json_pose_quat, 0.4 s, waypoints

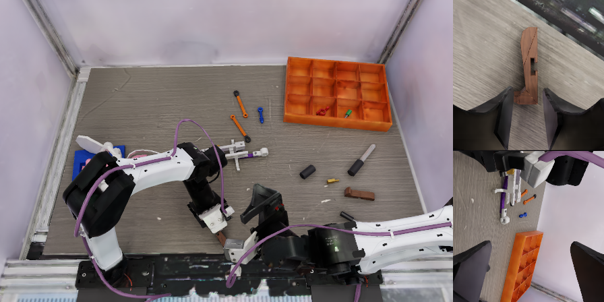R 124 -75 205, 70 57 -42, 39 19 90, 89. L 132 41 40, -54 -34 -77, -53 85 -1, 32. Camera -162 -9 962, 49 1 -87, -1 -100 -2
{"right": {"position": [0.124, -0.075, 0.205], "rotation": [0.205, 0.402, 0.742, 0.495], "gripper": 0.089}, "left": {"position": [0.132, 0.041, 0.040], "rotation": [0.325, 0.256, -0.905, 0.096], "gripper": 0.032}}

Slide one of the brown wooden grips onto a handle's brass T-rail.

{"right": {"position": [0.124, -0.076, 0.205]}, "left": {"position": [0.120, 0.036, 0.023], "rotation": [0.325, 0.262, -0.903, 0.099], "gripper": 0.033}}
